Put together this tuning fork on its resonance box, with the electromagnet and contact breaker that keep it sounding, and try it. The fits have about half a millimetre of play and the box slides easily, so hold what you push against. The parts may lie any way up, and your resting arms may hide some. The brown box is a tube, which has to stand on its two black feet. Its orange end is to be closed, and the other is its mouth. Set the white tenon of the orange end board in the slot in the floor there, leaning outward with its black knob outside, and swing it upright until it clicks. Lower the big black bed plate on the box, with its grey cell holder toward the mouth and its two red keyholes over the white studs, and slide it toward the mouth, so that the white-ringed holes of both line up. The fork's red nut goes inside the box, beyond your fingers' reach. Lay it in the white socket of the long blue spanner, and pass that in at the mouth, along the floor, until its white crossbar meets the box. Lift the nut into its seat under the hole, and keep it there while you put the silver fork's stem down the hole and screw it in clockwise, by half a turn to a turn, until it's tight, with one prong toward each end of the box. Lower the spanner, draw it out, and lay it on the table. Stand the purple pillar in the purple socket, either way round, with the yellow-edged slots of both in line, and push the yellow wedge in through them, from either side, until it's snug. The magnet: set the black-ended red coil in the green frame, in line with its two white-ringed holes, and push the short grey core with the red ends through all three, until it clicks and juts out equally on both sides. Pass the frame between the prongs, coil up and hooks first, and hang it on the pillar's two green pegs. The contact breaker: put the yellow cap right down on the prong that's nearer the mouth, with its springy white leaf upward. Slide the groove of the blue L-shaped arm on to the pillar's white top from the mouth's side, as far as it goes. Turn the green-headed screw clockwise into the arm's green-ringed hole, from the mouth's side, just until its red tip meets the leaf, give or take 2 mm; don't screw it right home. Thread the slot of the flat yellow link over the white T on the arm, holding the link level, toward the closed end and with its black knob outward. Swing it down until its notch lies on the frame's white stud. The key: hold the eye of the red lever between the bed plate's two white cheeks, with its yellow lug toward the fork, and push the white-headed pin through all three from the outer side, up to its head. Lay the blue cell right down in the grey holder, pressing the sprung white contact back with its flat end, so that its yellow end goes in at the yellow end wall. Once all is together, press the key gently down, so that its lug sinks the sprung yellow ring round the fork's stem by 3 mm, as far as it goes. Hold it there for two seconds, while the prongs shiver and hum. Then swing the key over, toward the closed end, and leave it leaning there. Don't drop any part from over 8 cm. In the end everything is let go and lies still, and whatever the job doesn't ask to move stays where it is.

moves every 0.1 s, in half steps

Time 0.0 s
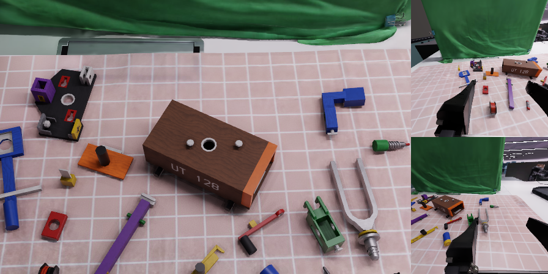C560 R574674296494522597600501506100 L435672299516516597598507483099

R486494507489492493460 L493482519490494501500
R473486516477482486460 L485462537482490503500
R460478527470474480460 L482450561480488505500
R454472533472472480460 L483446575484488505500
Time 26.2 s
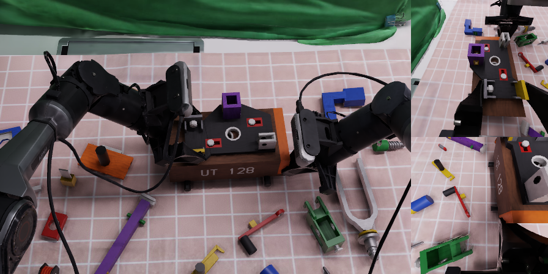C560 R534710352439579497494499600007 L497694360572569505505502400071

L498502500498500500509
L494502500
L492502501496502500500
L488502499
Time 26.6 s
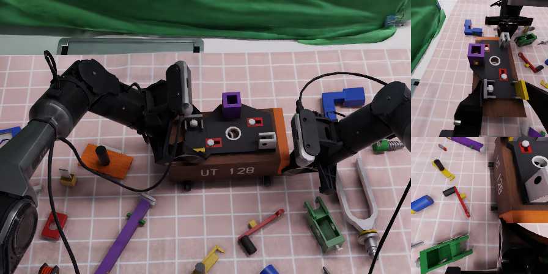C560 R534710352439579497494499600007 L497694360572569504505501400071

L484502497
L480504495
L482504495
L482504495
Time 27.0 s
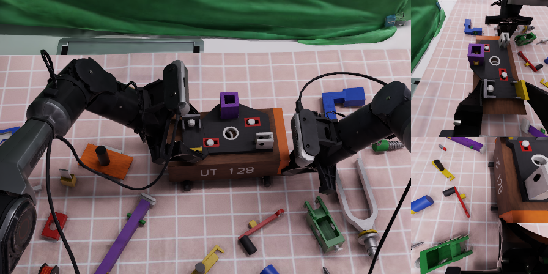C560 R534710352439579497494499600007 L496694360572569504505501400071

L480502495
L478502496
L480502495
L482502495
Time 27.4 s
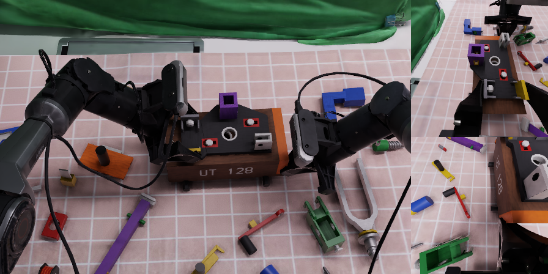C560 R533710352439579497494499600007 L495694360572569503504501400071

L482502495
L482502497
L486502497
R506500500 L488502499
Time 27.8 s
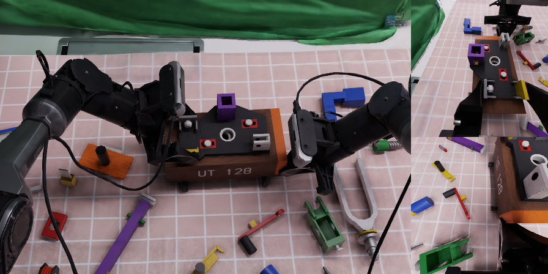C560 R532710352439579497494499600007 L495694360572569503504501400071

R506500502 L490502499
R508500501 L492502501
R508502501 L492502501
R508502501 L494502500
R508502501 L496502498
R508502501 L500502498500496500500
R506502502 L504502496
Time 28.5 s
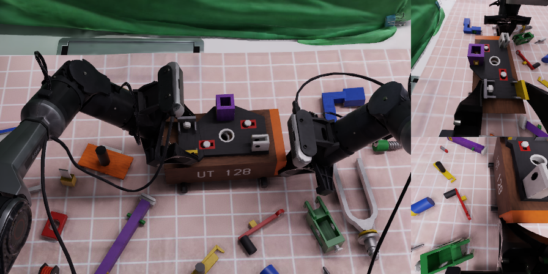C560 R532710351438579496493499600007 L494694359572569504505500400071

R508502503 L506502498500494500500
R506502504 L504502500
R506502504 L502502500
R506502504 L498502502
